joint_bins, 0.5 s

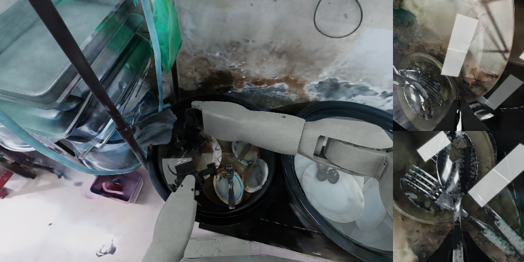R joints -56 -20 89 77 12 -9 69, 501 80 766, -18 18 -97, 69 72 1, 10. L joints -18 3 -21 -114 -95 38 73, 391 86 771, 38 7 -92, -88 -28 -39, 4. Torso joints -258. Base. Head -3 60. Camera 166 58 1511, 49 -2 -87, -3 -100 0

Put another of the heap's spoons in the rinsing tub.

113 104 119 148 119 140 144 9 128 128 128 128 128 128 128 7 128 128 128 128 128 128
